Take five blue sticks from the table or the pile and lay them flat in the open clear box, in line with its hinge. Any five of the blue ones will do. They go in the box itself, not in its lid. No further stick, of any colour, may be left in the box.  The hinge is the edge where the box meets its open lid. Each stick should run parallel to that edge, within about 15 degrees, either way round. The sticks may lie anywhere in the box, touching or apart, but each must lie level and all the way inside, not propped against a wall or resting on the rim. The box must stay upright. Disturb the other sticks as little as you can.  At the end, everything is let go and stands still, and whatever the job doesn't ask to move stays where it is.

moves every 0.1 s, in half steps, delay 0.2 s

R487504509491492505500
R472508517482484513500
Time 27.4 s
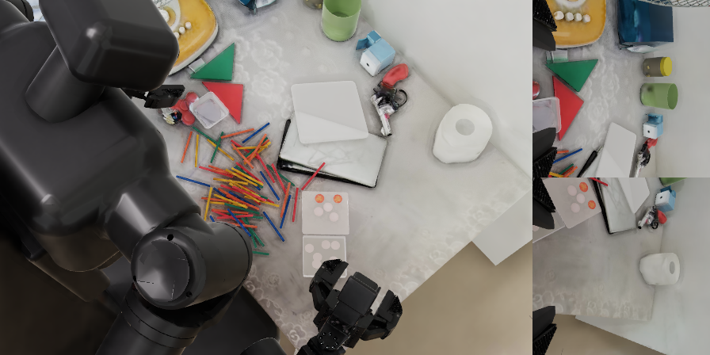C569 R553800317545560567583500444082e455727238 L462798420569558543555497416083e353727348

R460504530476476516490e578486455
R454504536474472516490e597492459
R450506537469468514487
R451508538469468514490
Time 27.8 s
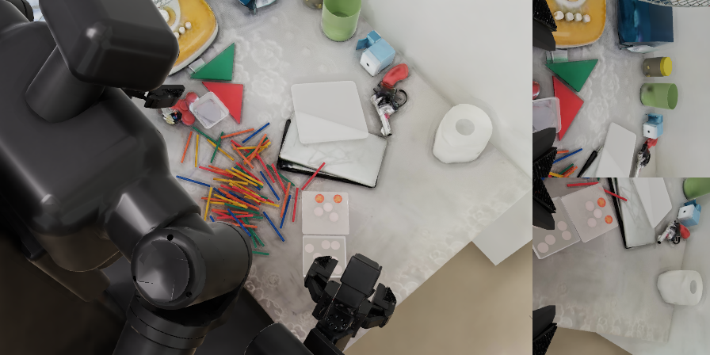C569 R547802320531573562589501454079e465727234 L462798420569558543555497416083e353727348

R455508540472468511490
R457510539474466507493
R455514537474464504490
R454516536474462504493
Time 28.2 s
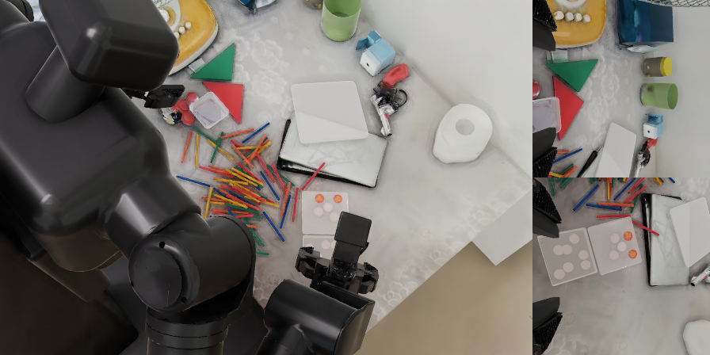C569 R538805325512586550596502472067e485729232 L462798420569558543555497416083e353727348

R454516536474462501490
R456518534475462499493
R454522533475460499491
R457524530476460497493
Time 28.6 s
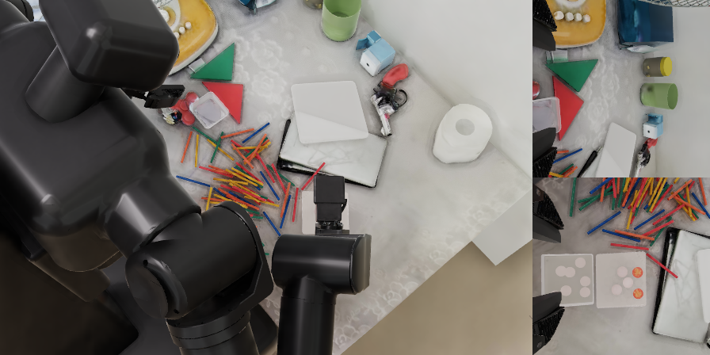C569 R528809332498595531600502500055e513733243 L462798420569558543555497416083e353727348

R473524524478460490491
R476526524477456489494e619462635
R479528524477454486492e593468643
R476530524481454485494e563476642
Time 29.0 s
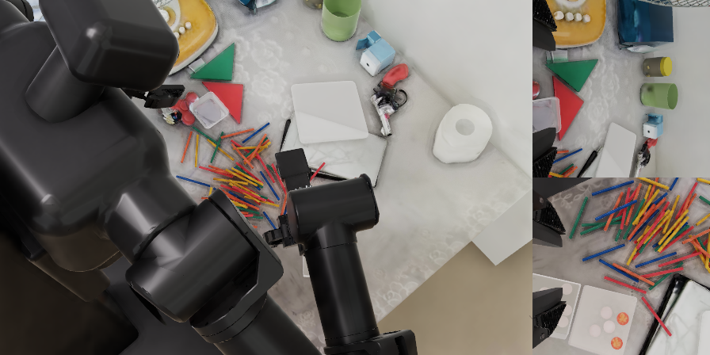C569 R518813337493599515596503527046e535731262 L462798420569558543555497416083e353727348

R478524517485464489493
R487518509489474491500
R496510504495488494500
R499504499
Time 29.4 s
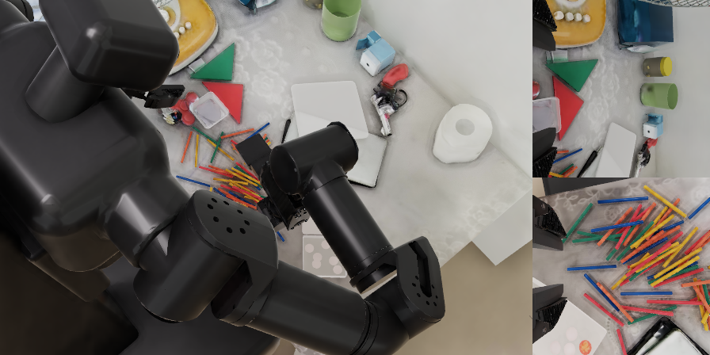C569 R512818342497600503586500551039e547727285 L462798420569558543555497416083e353727348

R503502497e504494507
Re504494507
R503502500
hold
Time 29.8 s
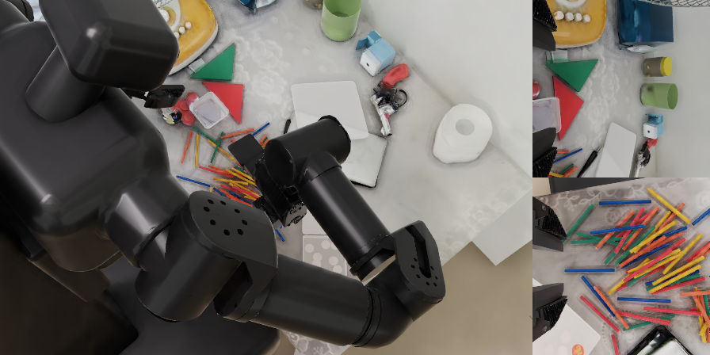C569 R511819342500600501583500555036e547727290 L462798420569558543555497416083e353727348

hold
hold
hold
R501516499499500501486
R504530499499500501486
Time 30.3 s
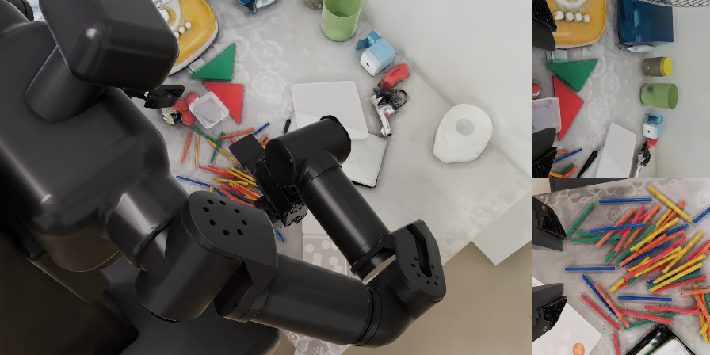C569 R512819342500600501583499555036e548726290 L462798420569558543555497416083e353727348

R504520496499498499489
R500518497499498499488e512482516
R501522501500500500490e513478521
R508522500499500499493
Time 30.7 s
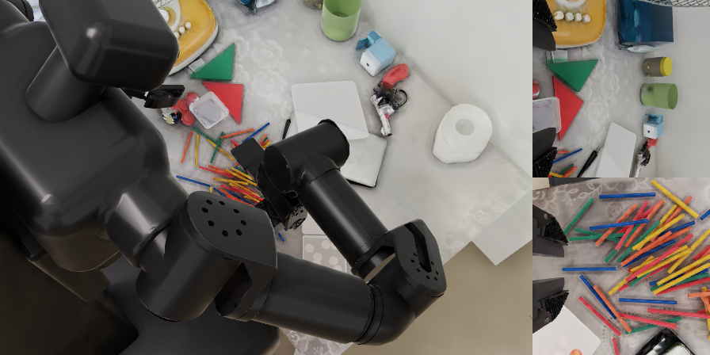C569 R512823342499600500583500555022e548726291 L462798420569558543555497416083e353727348

R506518497
R500514500
R500508500e509484513
R499508501e511482515
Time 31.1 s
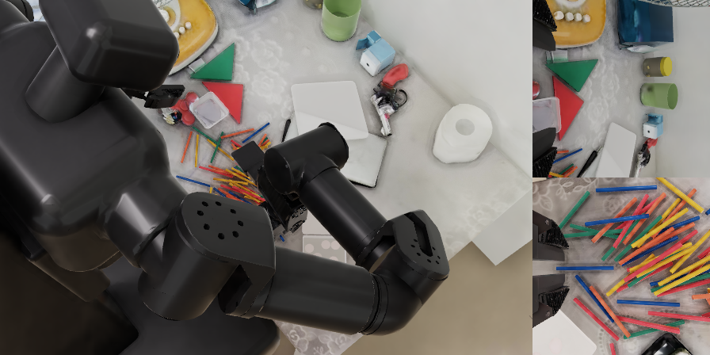C569 R513827342500600500583500555015e550723294 L462798420569558543555497416083e353727348

R505512503
R504514499
R500510500
R500504500500500500486
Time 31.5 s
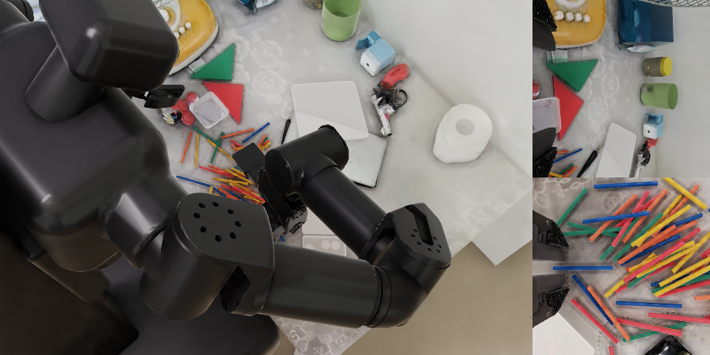C569 R513829342500600500583500555015e550722296 L462798420569558543555497416083e353727348

R499502501501500501486e505490506
R496502498501500501491e505490506
R499502496
R497502497
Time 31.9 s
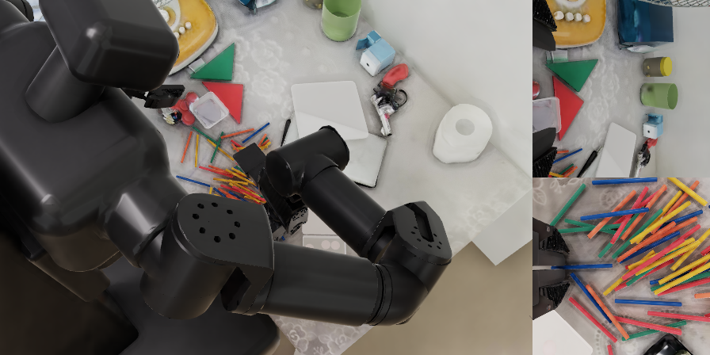C569 R513830343500600500583500555004e551721297 L462798420569558543555497416083e353727348

R497502497
R497502497
R497502497
R497502497
R497502497
R497502497
R497502497
R497502497
R497502497
R497502497
R497502497
R497502497
R497502497
R497502497
R497486497
R497470497
R507448502501492499498
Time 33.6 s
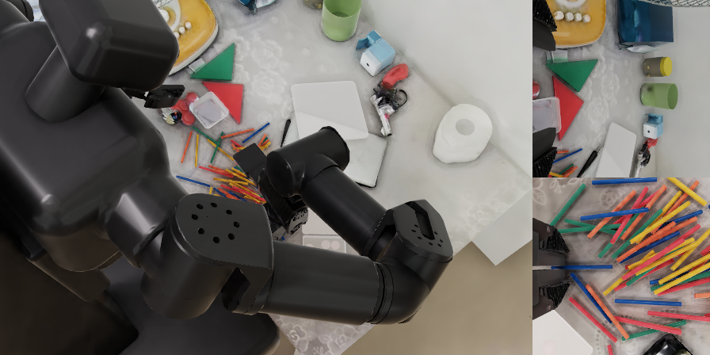C569 R513830343500600501583500555004e551720297 L462798420569558543555497416083e353727348

R517434504501486499498
R530454497503472500498e528432504
R543480497503460500498e529420506
R545496478499454499498
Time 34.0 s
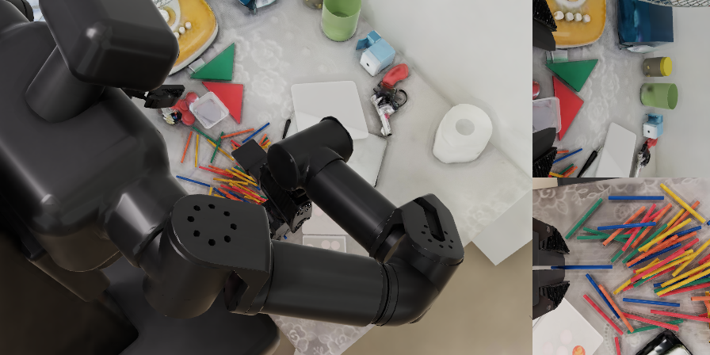C569 R515821341500600500579500562004e554714296 L462798420569558543555497416083e353727348

R544500477497454500498
R542502475497456500498
R547504477499456499498
R545504478497456500498
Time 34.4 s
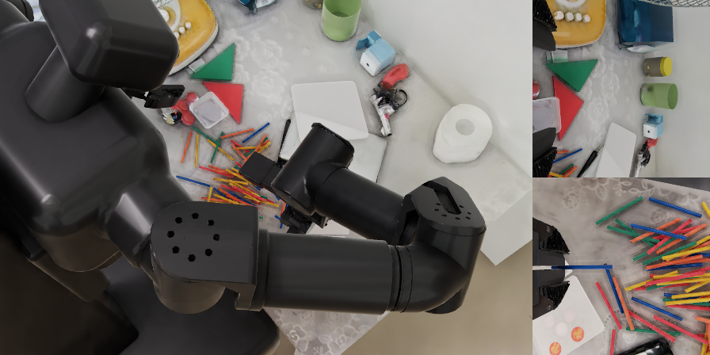C569 R524820340500600501555499584004e559699297 L462798420569558543555497416083e353727348

R548504476496458498498
R554504479497458497498
R551506479499458499498e502464496
R543504483499466499498e500474492
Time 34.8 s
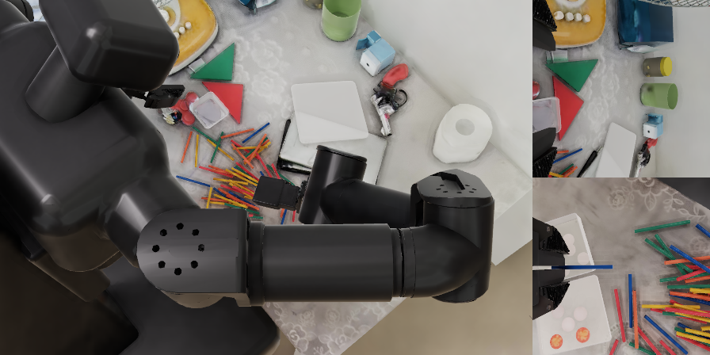C569 R533820337499600501525499597004e560688298 L462798420569558543555497416083e353727348

R536504484497474500498
R520502493500486500498
R510500496
hold
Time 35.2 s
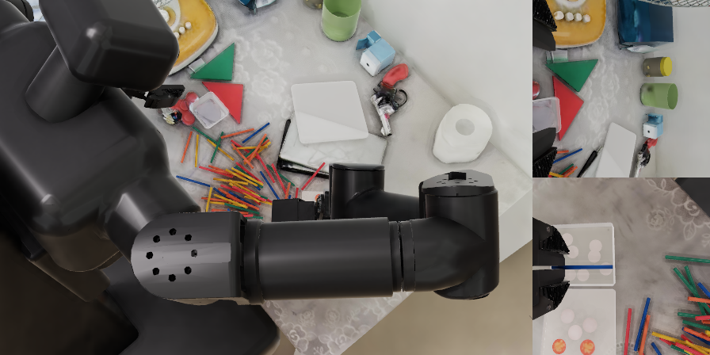C569 R540821335499600500502500600004e560683298 L462798420569558543555497416083e353727348

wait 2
R500508500
R501518499
R500516497
R499512501
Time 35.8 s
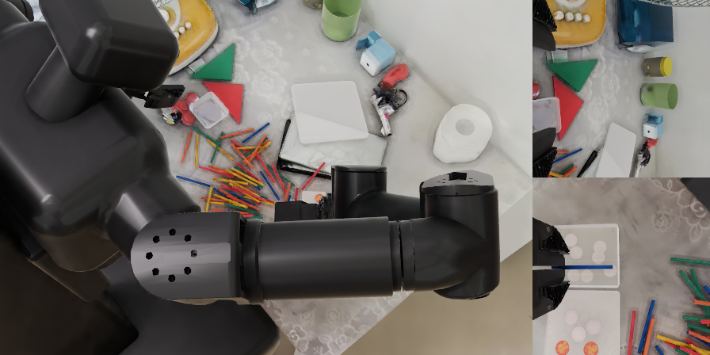C569 R541822334500600501501499600004e560682298 L462798420569558543555497416083e353727348

R500512506
R498514504
R498512504
R500512503
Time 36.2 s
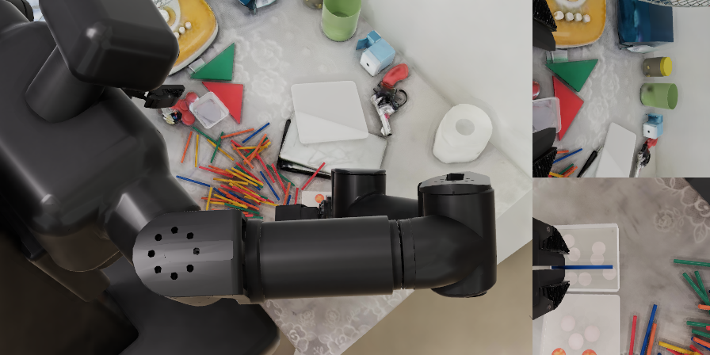C569 R541825334500600500502500600004e560685299 L462798420569558543555497416083e353727348

R500514503
R497508503500500500514
R497504503500500500507
R500500506
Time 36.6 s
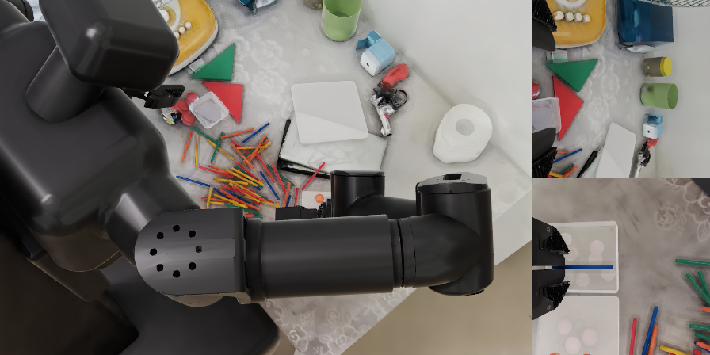C569 R541827334500600500502500600004e560687300 L462798420569558543555497416083e353727348

hold
hold
hold
hold
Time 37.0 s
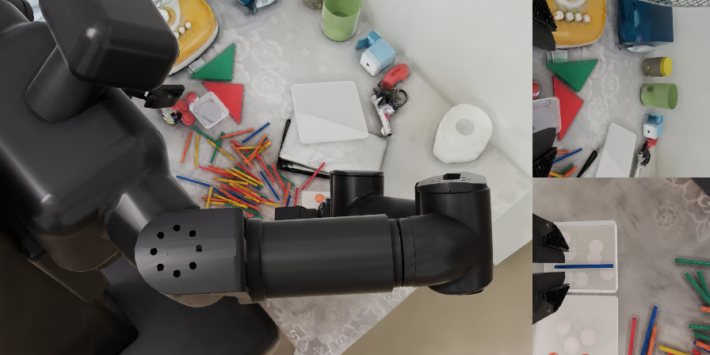C569 R541828334500600500502500600010e560687300 L462798420569558543555497416083e353727348

hold
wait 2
R499482499
R499464499
R479450503500512500500
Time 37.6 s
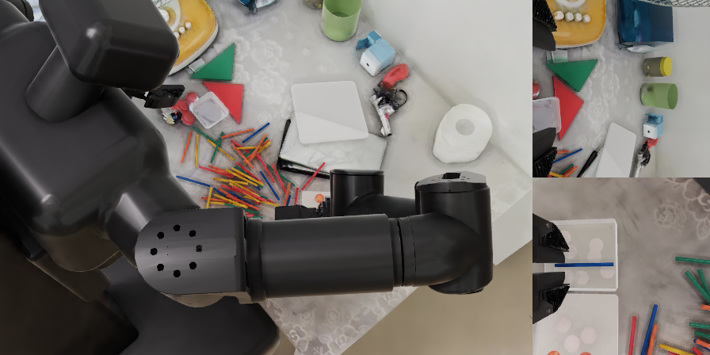C569 R541827334500600500502500600010e560687300 L462798420569558543555497416083e353727348

R457446503500522500500
R421458511501534501500
R404474513501542501500
R390488515503544503500
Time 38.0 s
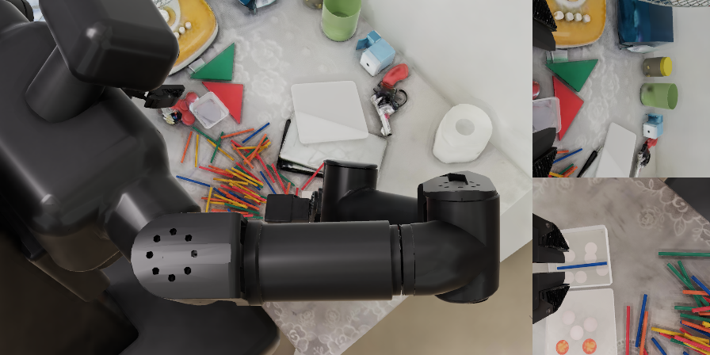C569 R537819334500600499510501599010e560683297 L462798420569558543555497416083e353727348

R390494515503544503500e482622492
R391498517503546503500e465648488
R391500517503548503500
R393506518503546503505
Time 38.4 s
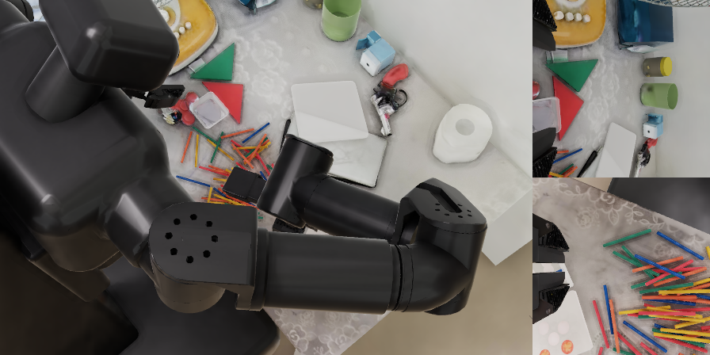C569 R516816336501600499547500588010e558702297 L462798420569558543555497416083e353727348

R393514518503548503505
R412516522501550499505e444580537
R403518517500554500500e448566535
R417514515499548499500e464544532
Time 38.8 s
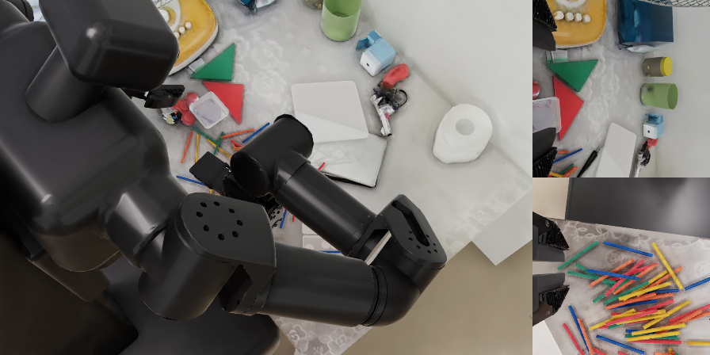C569 R500817337500600500565500576013e549724297 L462798420569558543555497416083e353727348

R443514508497536497500e477524528
R480514496496514498500
R500504494
R506500500
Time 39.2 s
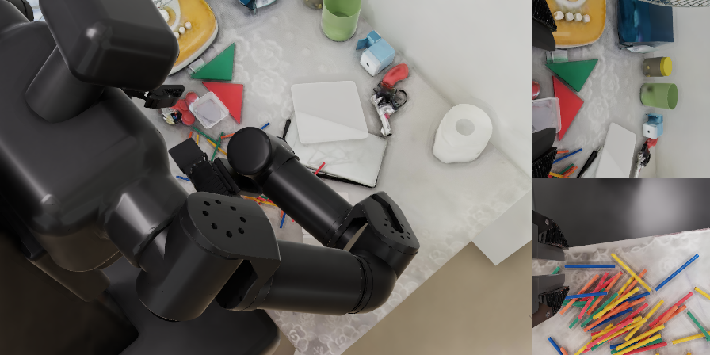C569 R485820340499600501584500554015e542732303 L462798420569558543555497416083e353727348

hold
hold
R503514500
R500528500
R496522496
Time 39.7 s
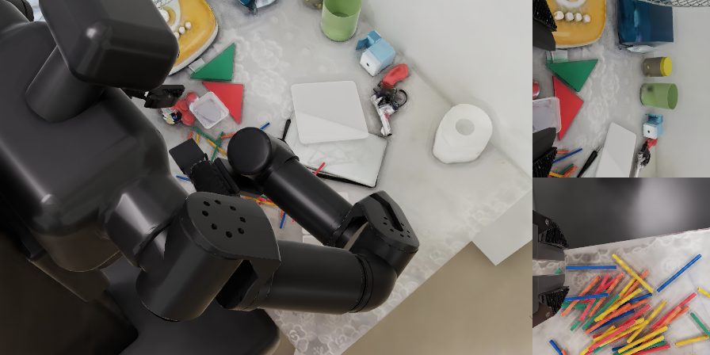C569 R485820340500600500584500554015e542732304 L462798420569558543555497416083e353727348

R496518493e505492512
R499520496e508488515
R504520499
R501516499
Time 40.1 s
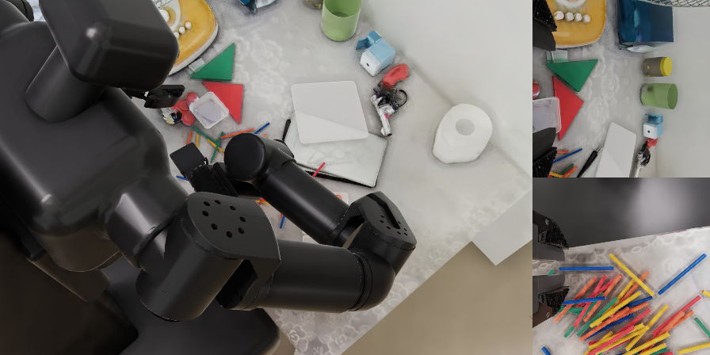C569 R485825340499600500584501554015e542733304 L462798420569558543555497416083e353727348

R499514499
R497514497
R497514497e502496509
R497514497e502494511
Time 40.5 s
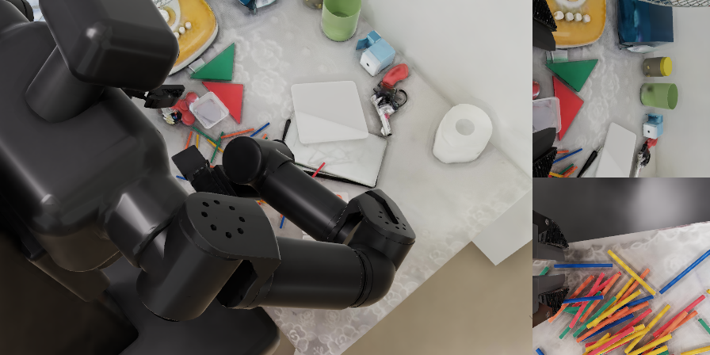C569 R485828340500600500584500554015e542732305 L462798420569558543555497416083e353727348

R501508499501498499485
R501504499501500499485
R499500499500500500491
R499502496
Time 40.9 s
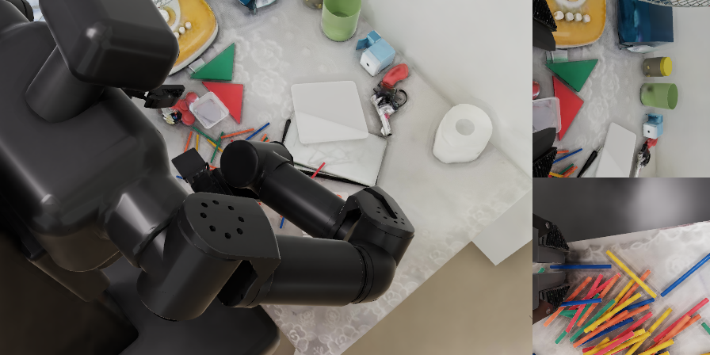C569 R485830340500600500584500554010e542732306 L462798420569558543555497416083e353727348

R499502496
R497502497
R497500497
R499502496
R499502496
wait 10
R497484497
R497468497
R508448500500496500498
R518434505501492499498
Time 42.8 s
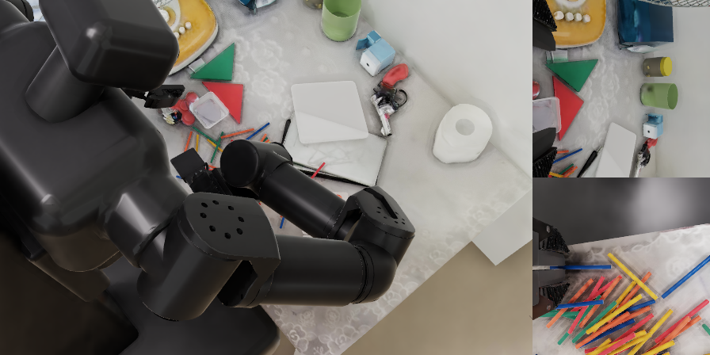C569 R484828339500600500584500554004e543731306 L462798420569558543555497416083e353727348

R551448506504476499498
R578466500503462500497
R594476494501458499498e548420484
R590482495503458500498e553396490
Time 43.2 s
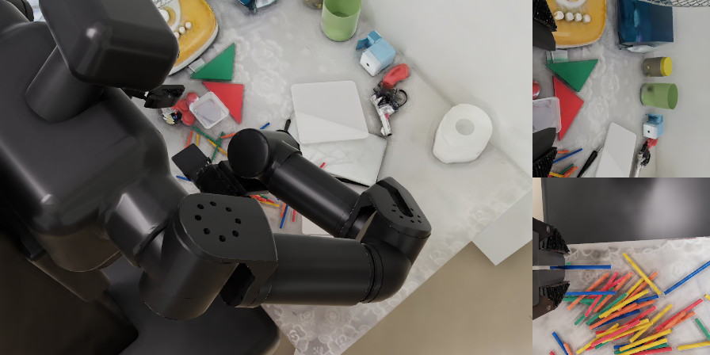C569 R488819338499600500579501561004e546726306 L462798420569558543555497416083e353727348

R591488485501454499498
R592494477499454499498
R592498474497454497498
R596502473497456497498
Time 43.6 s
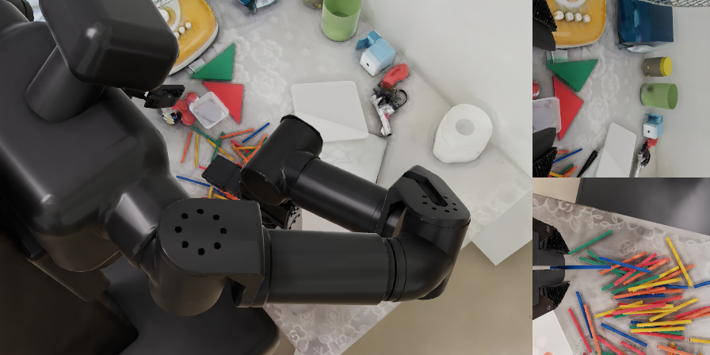C569 R509817338499600502553499585004e556705302 L462798420569558543555497416083e353727348

R595508474497458497497
R599516476496460496498
R586516479497466497498
R577514484497472497498e501476486
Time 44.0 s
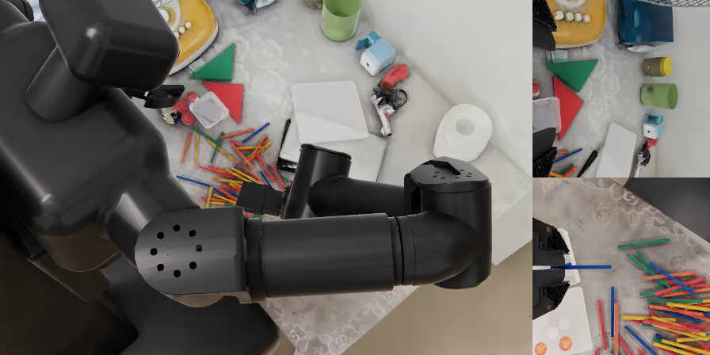C569 R526818335498600501522499597004e560686302 L462798420569558543555497416083e353727348

R554510489499480499498e501492483
R539508492500490497498
R520504498
R508500500
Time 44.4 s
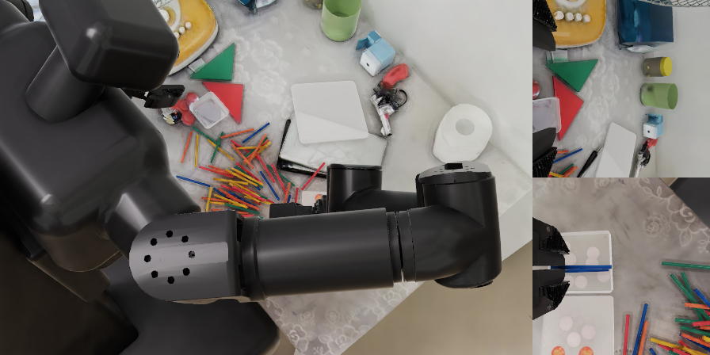C569 R539821332499600500503500600004e560680300 L462798420569558543555497416083e353727348

R503498503
R503498503
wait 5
R500510500
R500520500
R497516500
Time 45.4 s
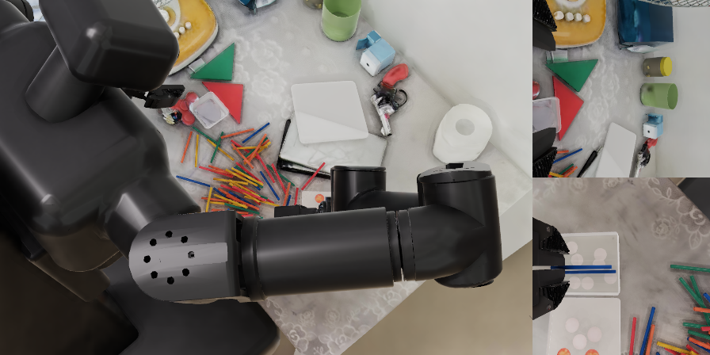C569 R541821332500600500502500600004e560680301 L462798420569558543555497416083e353727348

R497514503
R498514504e502520487
R497516503e502522485
R497514500
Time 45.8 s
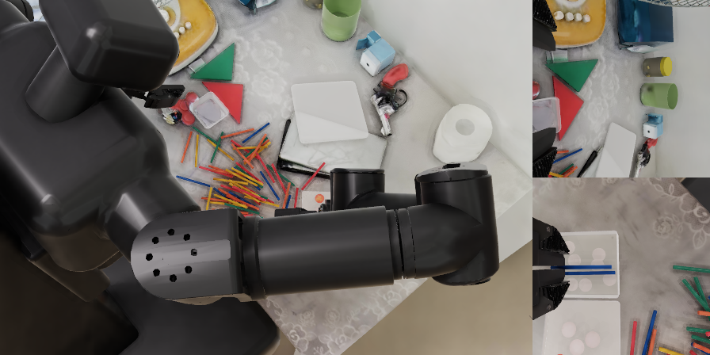C569 R541824332500600500502500600004e560683301 L462798420569558543555497416083e353727348

R499514501
R500514503
R499508501501498501514
R497504503501498501507
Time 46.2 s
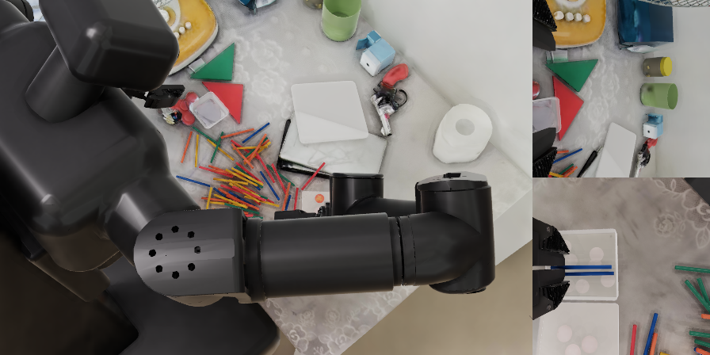C569 R541827331500600500502500600004e560686300 L462798420569558543555497416083e353727348

hold
hold
hold
hold
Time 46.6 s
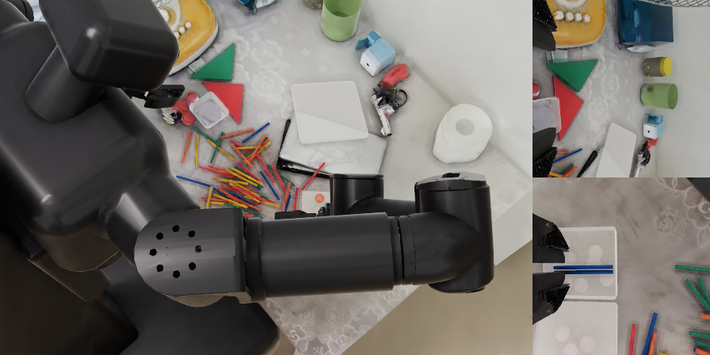C569 R541828332500600501501499600010e560686300 L462798420569558543555497416083e353727348

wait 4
R500482500
R500466500
R486450505500508500500
R471442507500516500500
R438456523501528501500e501512477
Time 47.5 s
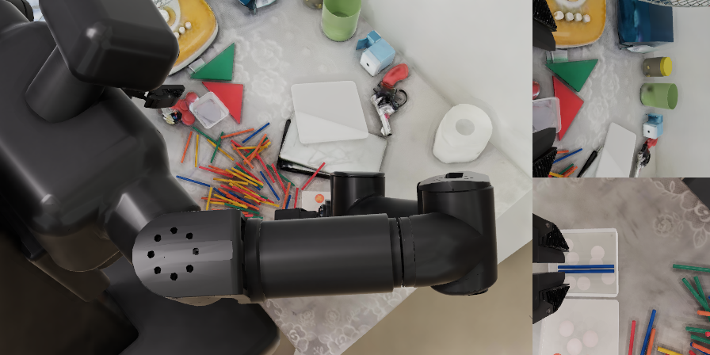C569 R541824332500600500503500600010e560685299 L462798420569558543555497416083e353727348

R416472535501538501500e499552493
R396486537501540504500
R396492540503540503500
R397498541504542502500
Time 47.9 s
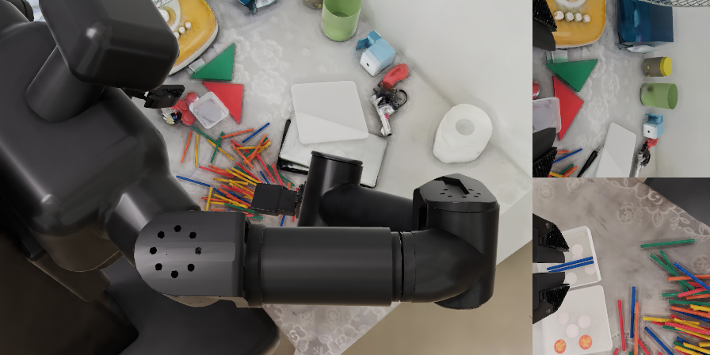C569 R529817335501600499527501596010e560689296 L462798420569558543555497416083e353727348

R397500541503542503500
R399506540503542503505
R406512541505544503505
R415514531503540506505
